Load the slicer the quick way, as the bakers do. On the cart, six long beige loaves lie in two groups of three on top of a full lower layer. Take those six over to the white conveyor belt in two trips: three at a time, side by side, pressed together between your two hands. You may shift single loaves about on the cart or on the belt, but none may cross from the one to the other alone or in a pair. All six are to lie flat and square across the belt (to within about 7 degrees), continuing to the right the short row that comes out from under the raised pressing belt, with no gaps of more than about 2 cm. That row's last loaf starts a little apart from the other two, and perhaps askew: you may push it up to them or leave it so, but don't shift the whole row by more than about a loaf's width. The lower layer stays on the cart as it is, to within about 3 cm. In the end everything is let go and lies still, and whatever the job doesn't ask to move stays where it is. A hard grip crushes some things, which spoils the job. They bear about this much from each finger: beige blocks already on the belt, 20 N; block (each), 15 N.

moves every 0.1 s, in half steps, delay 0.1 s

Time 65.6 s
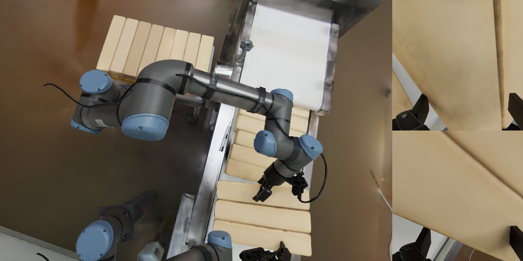C579 R589697174555577532566436540087 L577701220472579445451439438088

R499514476500504500500 L505514464
R499514476 L505514464498506500500
R501516478500504500500 L503514466500506500500
R500510486 L501508474
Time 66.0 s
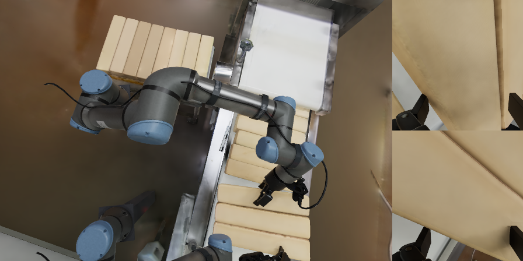C579 R589700169555578531568437538087 L578704215471579446449439439088

R500510488 L501512476
R498512486502502500500 L501514472498504500500
R499518478 L503520466
R499518480502504498500 L503518466498506500500
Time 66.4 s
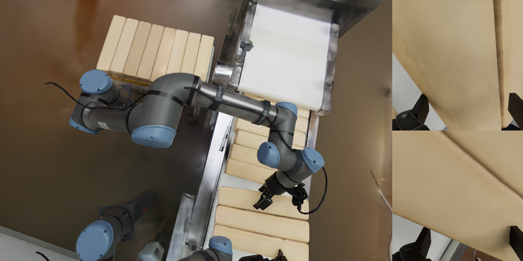C579 R589703165556578530568437537087 L579707212470579447448440440088

R501520480 L501518468
R501520480502504498500 L503518468498506500500
R501520480 L501518466
R501516480500504500500 L503518466498506500500
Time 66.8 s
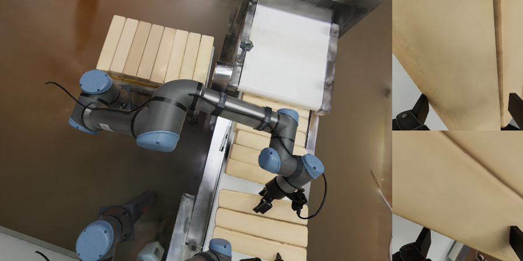C579 R589707160557577528569437535087 L580711207468579448446440441088

R498510488 L499512474
R500514494 L499516482
R498522500 L494522486
R500530498 L496530486
